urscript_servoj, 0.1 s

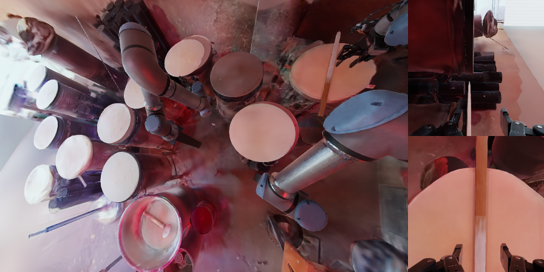R joints 87 -50 60 -100 -90 -13, 765 -357 925, 0 0 -100, -18 98 0, 53. L joints 46 -61 130 -69 -27 -90, 419 563 841, 30 95 0, -1 0 100, 53. Camera 46 -82 1595, 6 30 -95, 48 -84 -24
servoj([1.5222, -0.8727, 1.0516, -1.7459, -1.5686, -0.2196]) # right
rq_move(101) # right
servoj([0.8034, -1.0632, 2.2772, -1.2025, -0.4640, -1.5771]) # left
rq_move(101) # left

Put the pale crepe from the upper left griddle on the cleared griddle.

rq_move(103) # right
servoj([0.8909, -1.0404, 2.2496, -1.2120, -0.5089, -1.5695]) # left
rq_move(103) # left
